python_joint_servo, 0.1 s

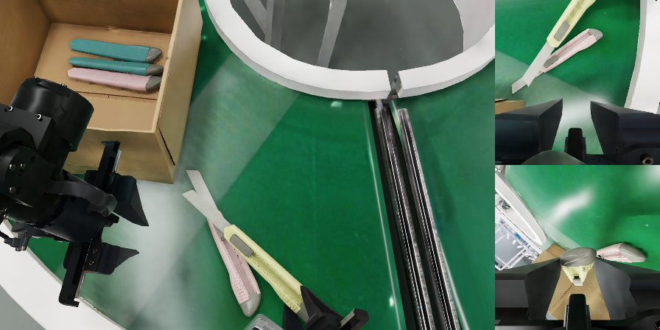R joints 36 87 25 32 13 -44, 332 -72 77, 81 30 -51, -59 47 -66, 34. L joints -9 113 105 -79 21 -98, 370 131 164, 0 -35 -94, -100 3 -1, 29. Camera 266 -15 698, 37 5 -93, 13 -99 0
right.servo_j([0.622, 1.521, 0.428, 0.563, 0.221, -0.765])
right.gripper.move(0.034)
left.servo_j([-0.155, 1.966, 1.825, -1.377, 0.364, -1.708])
left.gripper.move(0.029)

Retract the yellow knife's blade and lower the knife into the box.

right.servo_j([0.613, 1.551, 0.366, 0.797, 0.151, -1.015])
right.gripper.move(0.021)
left.servo_j([-0.155, 1.964, 1.827, -1.384, 0.362, -1.712])
left.gripper.move(0.030)
